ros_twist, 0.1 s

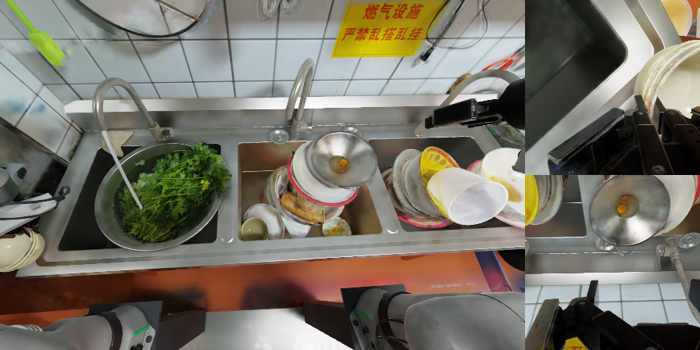R 353 -404 634, 51 2 -86, -1 100 1, 88. L 267 628 320, -22 24 -95, -75 58 32, 11. Camera 74 -3 937, 50 -6 -87, -6 -100 3

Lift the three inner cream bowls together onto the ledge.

right_twist: {linear: {x: 0.000, y: 0.000, z: 0.000}, angular: {x: 0.00, y: 0.00, z: 0.00}}
right_gripper: {position: 0.088}
left_twist: {linear: {x: 0.000, y: 0.000, z: 0.000}, angular: {x: 0.00, y: 0.00, z: 0.00}}
left_gripper: {position: 0.000}
